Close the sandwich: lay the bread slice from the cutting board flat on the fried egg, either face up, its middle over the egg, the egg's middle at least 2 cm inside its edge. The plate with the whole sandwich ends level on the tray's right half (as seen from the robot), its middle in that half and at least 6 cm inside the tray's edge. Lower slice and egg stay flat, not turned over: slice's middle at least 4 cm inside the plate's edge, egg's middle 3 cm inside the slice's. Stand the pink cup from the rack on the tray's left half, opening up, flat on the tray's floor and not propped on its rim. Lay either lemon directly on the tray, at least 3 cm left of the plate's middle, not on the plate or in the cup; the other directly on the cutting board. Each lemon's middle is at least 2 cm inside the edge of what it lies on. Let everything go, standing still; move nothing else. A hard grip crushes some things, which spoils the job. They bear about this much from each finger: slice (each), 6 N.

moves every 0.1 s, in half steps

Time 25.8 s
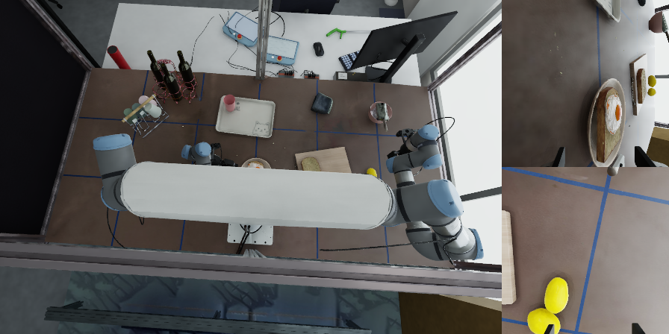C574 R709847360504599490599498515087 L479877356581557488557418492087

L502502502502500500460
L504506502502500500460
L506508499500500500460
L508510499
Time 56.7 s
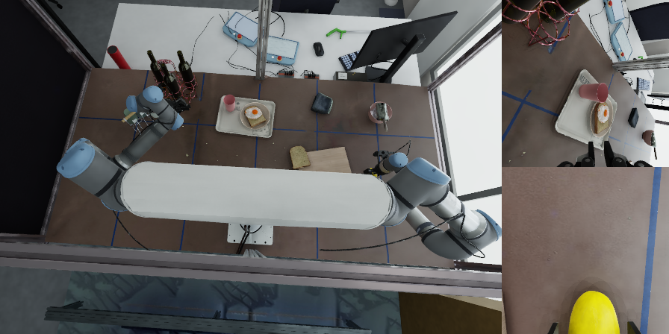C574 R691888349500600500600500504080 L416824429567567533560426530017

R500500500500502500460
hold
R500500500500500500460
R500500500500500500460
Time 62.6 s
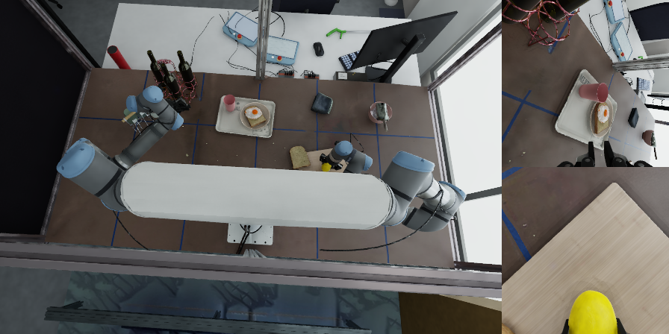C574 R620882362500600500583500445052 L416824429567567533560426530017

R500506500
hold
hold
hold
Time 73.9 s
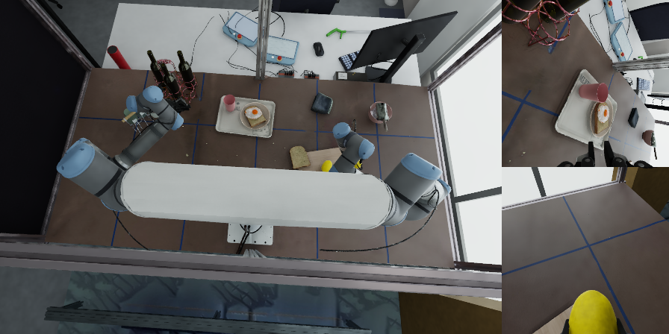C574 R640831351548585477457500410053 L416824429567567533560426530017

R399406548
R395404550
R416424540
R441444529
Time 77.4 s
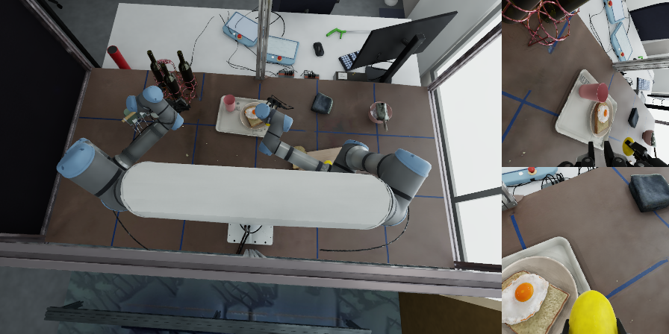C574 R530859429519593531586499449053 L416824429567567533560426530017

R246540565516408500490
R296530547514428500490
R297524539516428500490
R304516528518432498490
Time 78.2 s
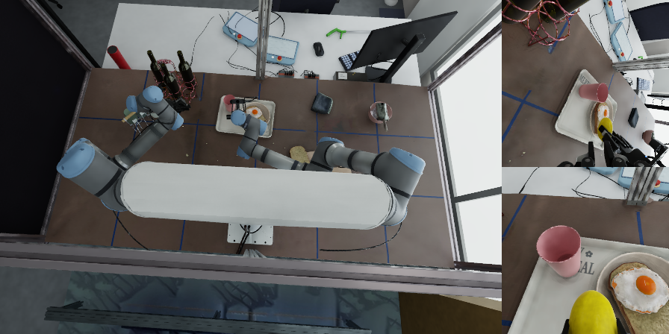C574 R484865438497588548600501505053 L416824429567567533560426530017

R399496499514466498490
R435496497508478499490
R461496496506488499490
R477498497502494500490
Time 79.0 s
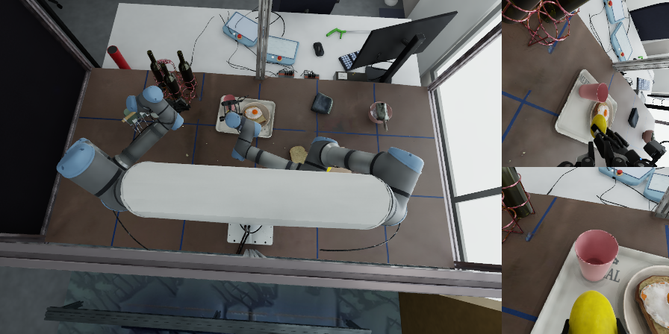C574 R471864439490585552598500519053 L416824429567567533560426530017

R496498498
hold
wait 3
R500514502
R496546502
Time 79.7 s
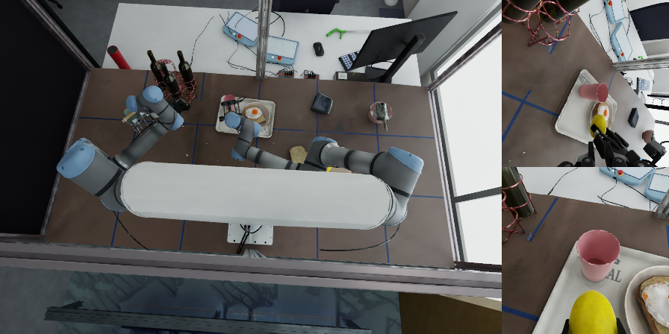C574 R471864438490585552598500519053 L416824429567567533560426530017

R496588504
R496622502
R502634500
R506620497
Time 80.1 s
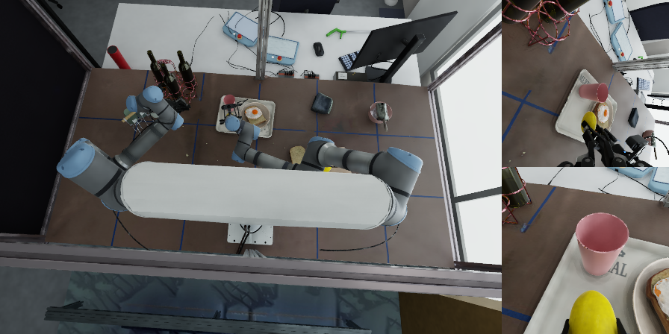C574 R470877439490585552598500519053 L416824429567567533560426530017

R506584495
R506552495
R504528498
R502514498
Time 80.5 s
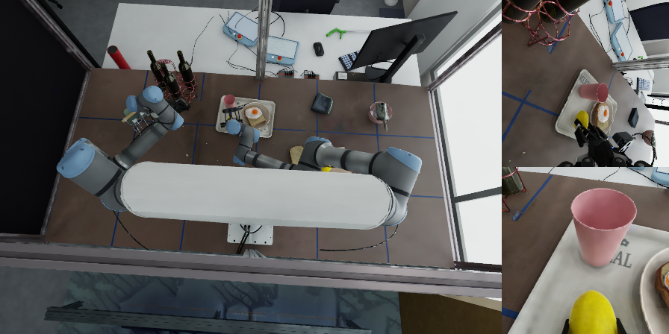C574 R471885438490585552598500519053 L416824429567567533560426530017

R500506500
hold
hold
hold
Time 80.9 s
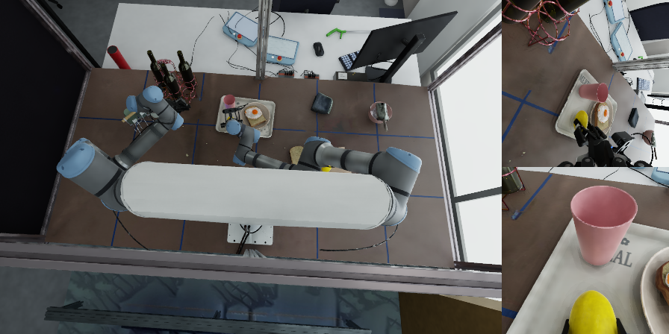C574 R471885438490585552598500519053 L416824429567567533560426530017

hold
R500500500500500500527
R500500500500500500527
R500500500500500500527
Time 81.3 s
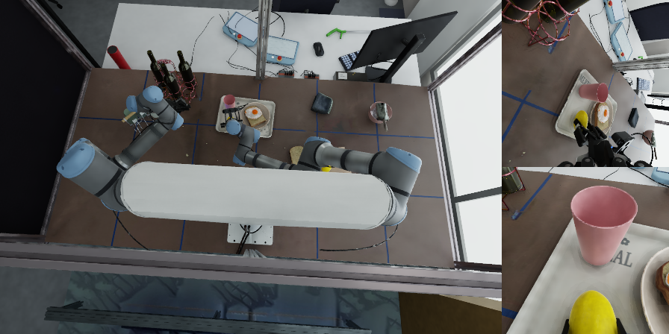C574 R471885438490585552598500519054 L416824429567567533560426530017

R500500500500500500527
R500500500500500500525
R500500500500500500509
hold
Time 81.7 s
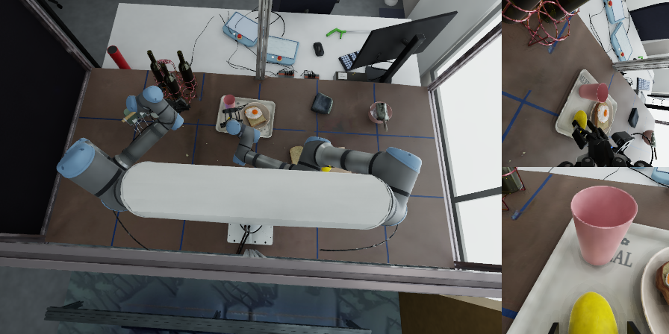C574 R471885438490585552598500519079 L416824429567567533560426530017

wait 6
R502464500
R502428500
R508416497500502500500
R518416496500504500500
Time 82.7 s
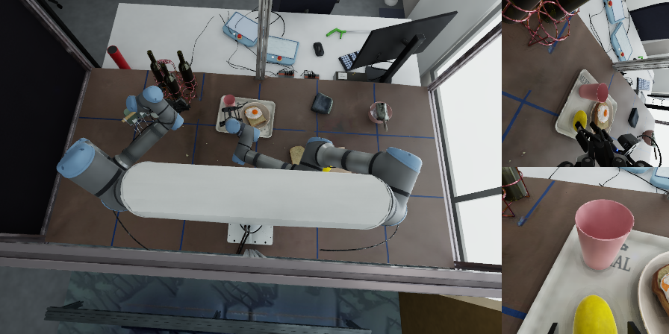C574 R470880438490585552598500519080 L416824429567567533560426530017

R527424489500508500500
R534432484500514500500
R563422467500526500500
R587408452500540500500
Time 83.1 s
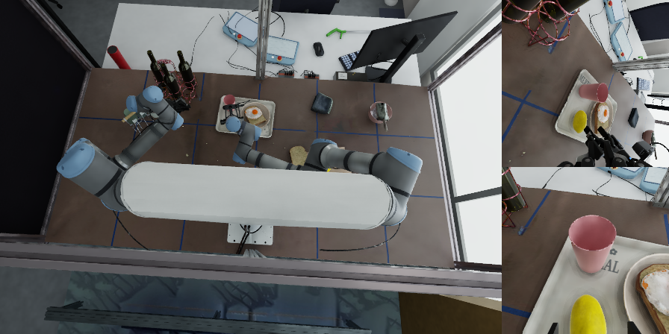C574 R474870436493585552599500514080 L416824429567567533560426530017

R608396439500548500500
R621388428500554500500
R618392426500554500500
R615398429500552500500
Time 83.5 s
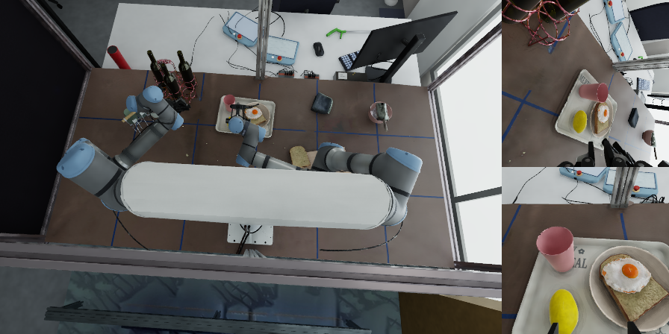C574 R487857428503585553600501492080 L416824429567567533560426530017

R586424446500540498500
R560450465500526498500
R536474480500516498500
R519488490500508500500
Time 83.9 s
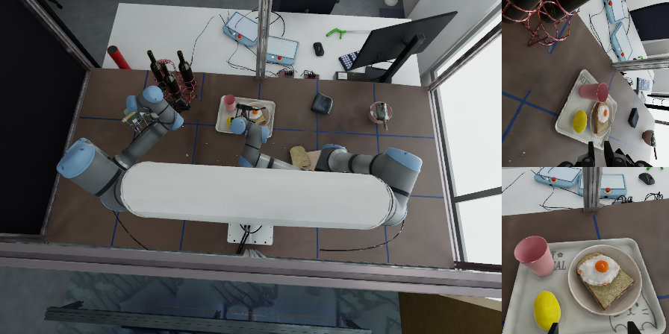C574 R495849423511585552598500479080 L416824429567567533560426530017

R511496495
R506500497
R504502500
hold
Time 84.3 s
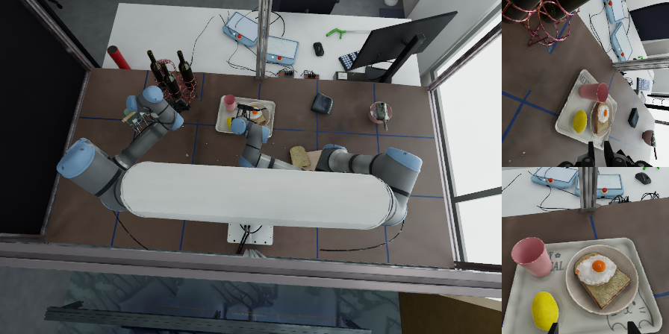C574 R496849423511585552598501478080 L416824429567567533560426530017

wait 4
R507510495499498494500
R532536476494500483500
R567570450486500465500
R612608419476500446500
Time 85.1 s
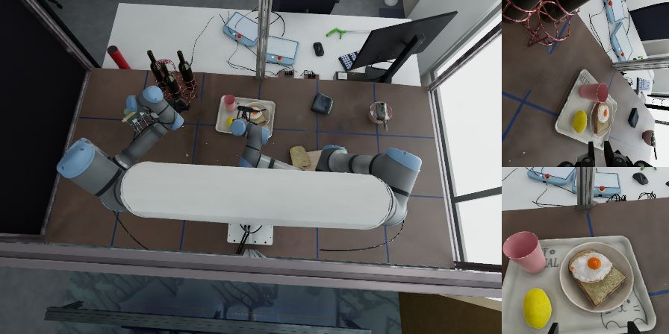C574 R499853420516585550597494478080 L416824429567567533560426530017

R656636386466498427500
R695648355458496412500
R662614381464498428500
R682604365461496420500
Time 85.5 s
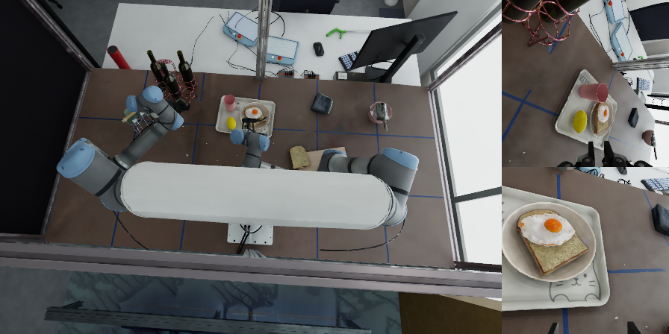C574 R518869406542583537591461483080 L416824429567567533560426530017

R695586355458496414500
R658562381466496431500
R671548372461496424500
R671530372461496424500
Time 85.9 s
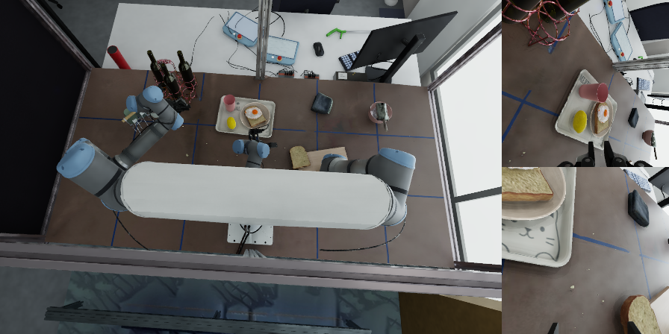C574 R537877392564572527576436491080 L416824429567567533560426530017

R669516372461494422500
R652502382464496428500
R618494408471496443500
R578492439480498462500
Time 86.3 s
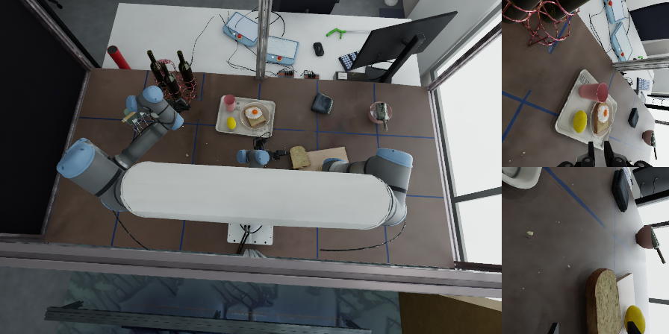C574 R557879377584551518551414505080 L416824429567567533560426530017

R546494465487498477500
R524496481495500489500
R511498491497500494500
R506498495
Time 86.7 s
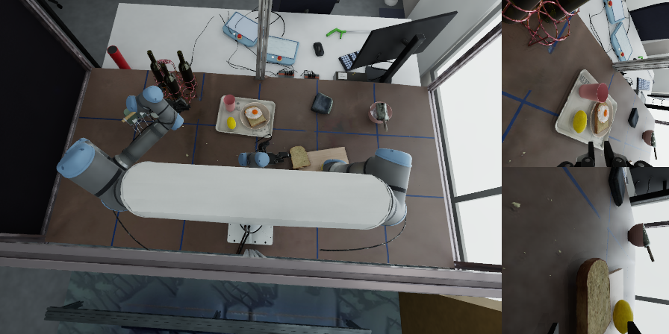C574 R561879374587546517545411509080 L416824429567567533560426530017

hold
hold
hold
hold
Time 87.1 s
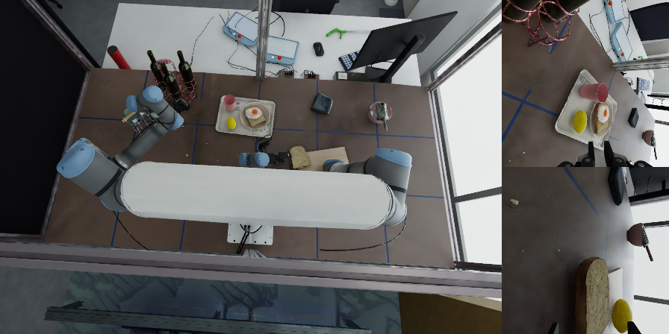C574 R561879373587545517545411509080 L416824429567567533560426530017

hold
hold
R502504502500500500460
R504506502500500500460
R508510503500500500460
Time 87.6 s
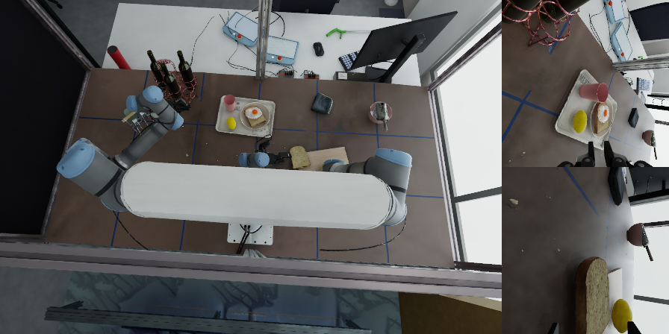C574 R562879373588545517545411509080 L416824429567567533560426530017

R510512503
R512514503500500500473
R513514505500500500488
R515518504
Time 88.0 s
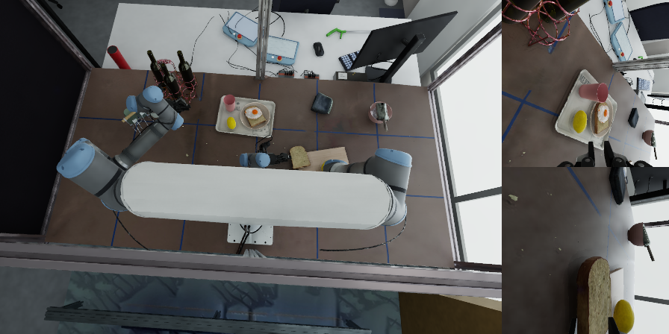C574 R563881373588545517545411509040 L416824429567567533560426530017

R519520506
R521522508
R523522507
R519520506
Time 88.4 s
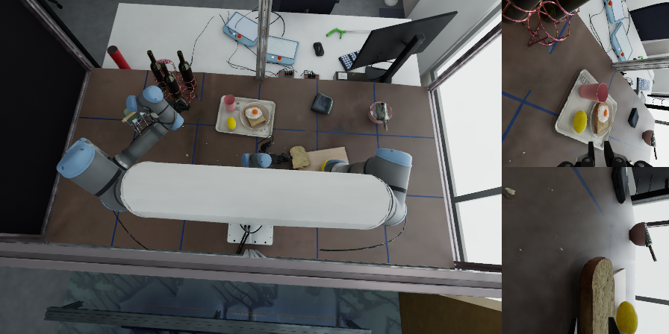C574 R565883374588545517545411509040 L416824429567567533560426530017

R517514506
R513510505
R517508506
R521508506
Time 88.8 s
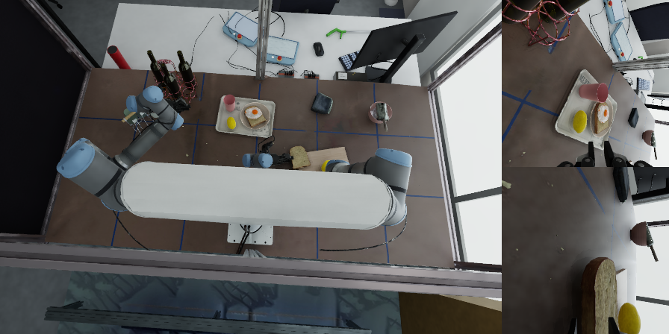C574 R567885374588545517544411509040 L416824429567567533560426530017

R519506506
R521504508
R523504507
R521502508
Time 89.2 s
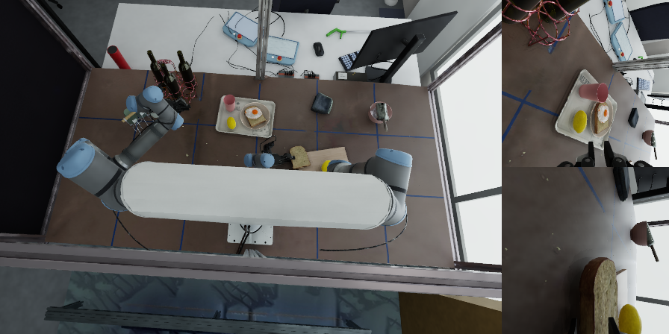C574 R569885375588545517544411509040 L416824429567567533560426530017

R523502507
R523502507
R523502507
R521502506
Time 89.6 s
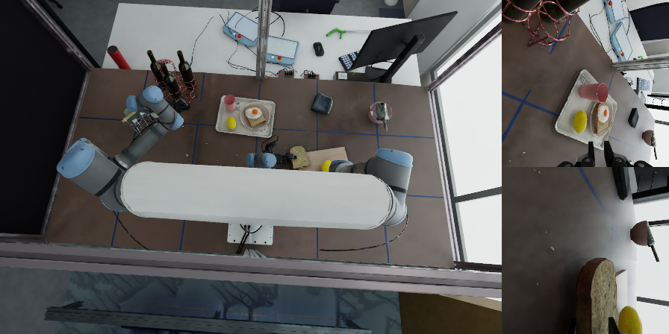C574 R572886375588545517544411509040 L416824429567567533560426530017

R519502506
R515500504
R511498505
R506496503
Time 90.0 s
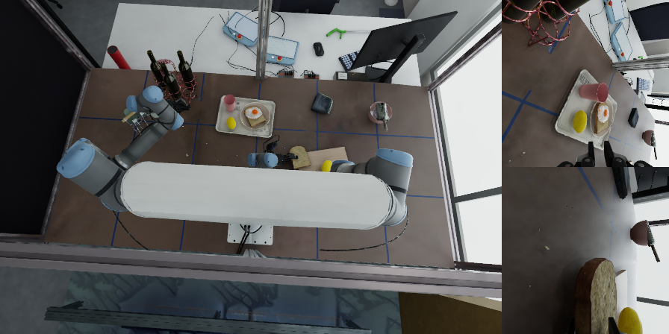C574 R574886375588545517544411509040 L416824429567567533560426530017

R502488504503500488500
R498480502503500475500
R496476502505500471500
R492472501506498465500
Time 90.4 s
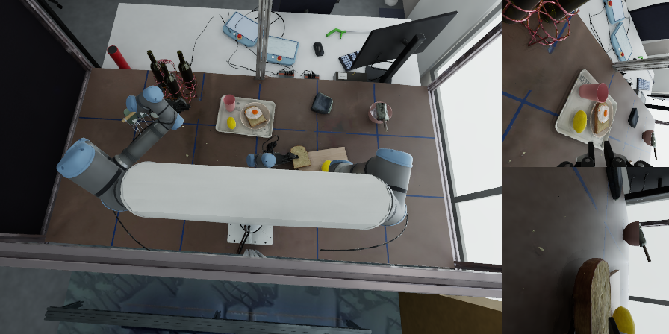C574 R574884376591538517538408508040 L416824429567567533560426530017

R492470501508498463500
R494476501507498469500
R494482501504500479500
R496490500503500488500
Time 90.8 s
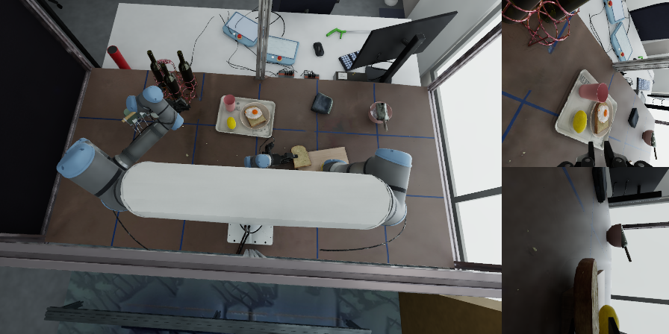C574 R574881376595526518525403505040 L416824429567567533560426530017

R496494500
R498498500
hold
hold
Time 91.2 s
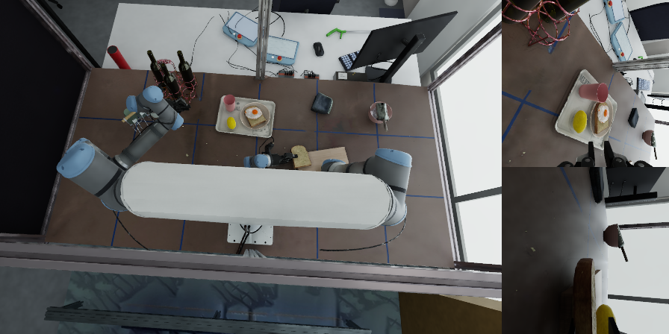C574 R574881376595524518523403505040 L416824429567567533560426530017

hold
hold
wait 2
R500500500500500500475
R500500500500500500475
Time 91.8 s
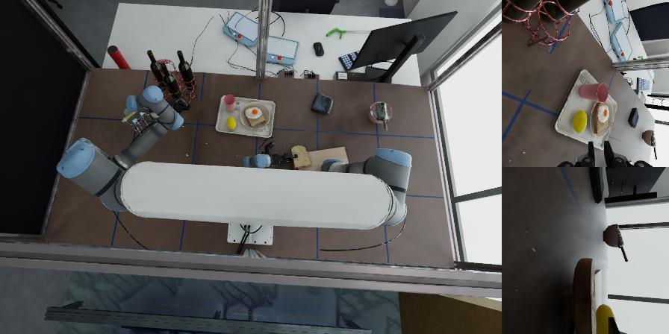C574 R574881376595524519523403505040 L416824429567567533560426530017

R500500500500500500475
hold
R500500500500500500488
hold
